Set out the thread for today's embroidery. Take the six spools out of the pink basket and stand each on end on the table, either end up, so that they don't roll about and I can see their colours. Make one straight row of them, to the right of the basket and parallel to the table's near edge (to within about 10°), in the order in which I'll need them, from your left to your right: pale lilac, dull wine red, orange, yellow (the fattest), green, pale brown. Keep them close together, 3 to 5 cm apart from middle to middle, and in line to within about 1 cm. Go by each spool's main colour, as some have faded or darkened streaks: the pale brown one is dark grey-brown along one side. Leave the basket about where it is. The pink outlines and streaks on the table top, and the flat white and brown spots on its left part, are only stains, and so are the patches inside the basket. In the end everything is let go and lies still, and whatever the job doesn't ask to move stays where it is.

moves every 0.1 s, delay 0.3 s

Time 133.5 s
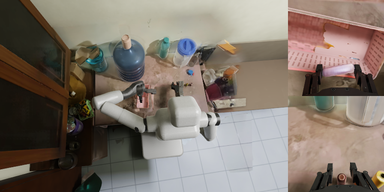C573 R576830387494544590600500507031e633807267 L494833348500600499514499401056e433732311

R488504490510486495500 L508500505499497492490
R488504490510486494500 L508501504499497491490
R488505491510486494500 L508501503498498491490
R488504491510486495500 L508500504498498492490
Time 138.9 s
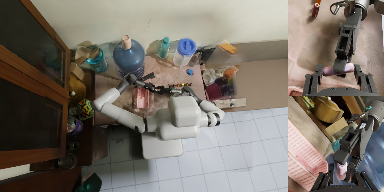C573 R526815365401496512510415552022e650799306 L528815364576564494520467408056e432740311

R500500501500500500493
R500500500500500500493
hold
hold
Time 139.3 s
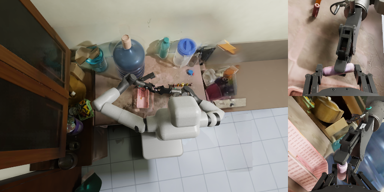C573 R526815365401496511510415552016e650799306 L528815364576564494520467408056e432740311

hold
hold
L500501500500500500516
L500501500500500500516
L500500500500500500512
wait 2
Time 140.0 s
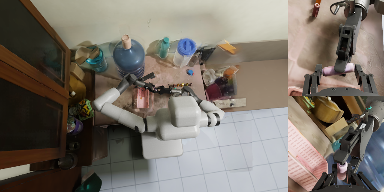C573 R526815365401496511510415552015e650799306 L528815364576564494520467408063e432740311

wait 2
L485484501
L469467502
L477475506
L493490506
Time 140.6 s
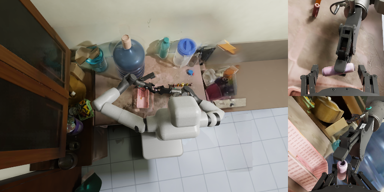C573 R526815365401496511510415552015e650799306 L528814364576564493520467408070e432740310

L500498501
hold
hold
hold
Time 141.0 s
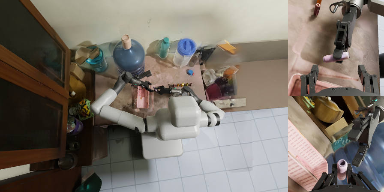C573 R526815365401496511510415552015e650799306 L521807365576564494520467408070e429738305

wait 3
R500498504498502502490e500500499
R502493513493509506490e501501495
R506492524487519511490e502503488
R513497530483526513490e502504482
R523508533481530512490e503503480
R534518532480532510490e503503479
R540529524480531506490e503502479
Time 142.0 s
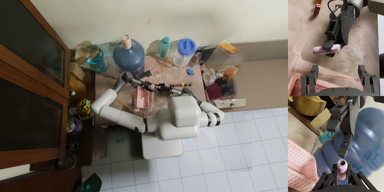C573 R529812374407487533531425558015e650800303 L521807365576565494520467408070e429738305

R540533514483528503490e503501481
R534530505487522501490e502501485
R521520499492512500490e501500490
R507508498497504500490e501500496
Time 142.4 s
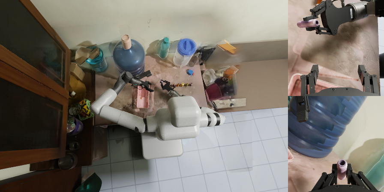C573 R544820388435491575567447552015e651801295 L521807365576565494520467408070e429738305

R501502499
hold
hold
hold
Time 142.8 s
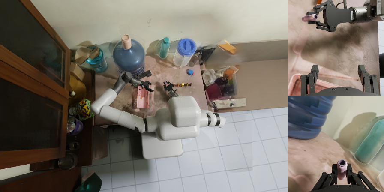C573 R552826389448498585575452545015e651801292 L521807365576565494520467408070e429738305

R502498504497505503490e494504497
R509496512490518512490e479515487
R519499514482532521490e460525475
R527514505474539524490e446526466
R529528490469538522490e442521463
R523532478471531517490e448512466
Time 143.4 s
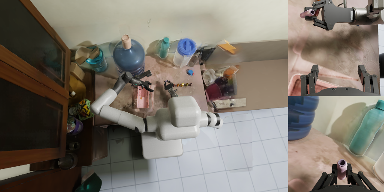C573 R556826392465503594588466534015e645804288 L521807365576565494520467408070e429738305

R513522480481519511490e465505477
R505509491492508505490e486501490
R502502498
hold
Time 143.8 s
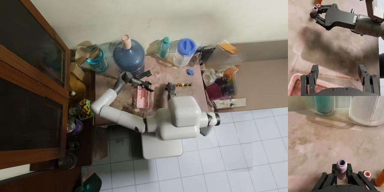C573 R566837388507537593600498493015e625812276 L521807365576565494520467408070e429738305

hold
hold
R500505501501500500490
R500511502
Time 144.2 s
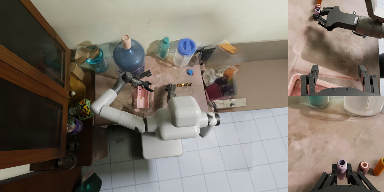C573 R566838386510541591599500489015e622812274 L521807365576565494520467408070e429738305

R500514501
R500514501
R500508501
R500505501
R499503501
